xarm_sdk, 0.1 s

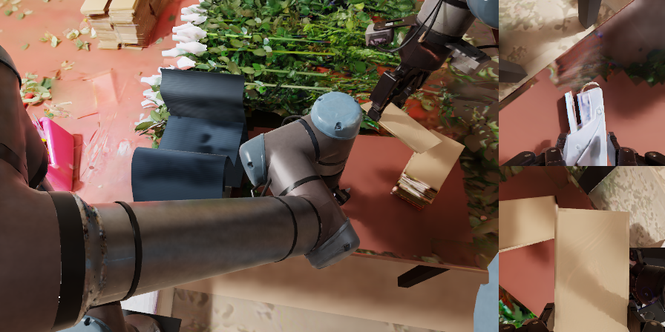R 497 -149 235, -25 24 -94, -67 65 35, 77. L 384 -42 51, 0 1 -100, 62 79 0, 46. Camera 71 2 757, 46 16 -87, 16 -98 -9
right.set_servo_cartesian([497.4, -149.5, 235.3, 159.8, 0.0, -134.2])
right.set_gripper_position(745)
left.set_servo_cartesian([384.1, -41.7, 50.7, 179.8, -0.5, 141.9])
left.set_gripper_position(444)

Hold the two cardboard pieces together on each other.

right.set_servo_cartesian([497.6, -149.7, 235.2, 159.7, 0.0, -134.3])
right.set_gripper_position(586)
left.set_servo_cartesian([385.0, -42.8, 57.0, 179.8, -0.5, 141.9])
left.set_gripper_position(290)
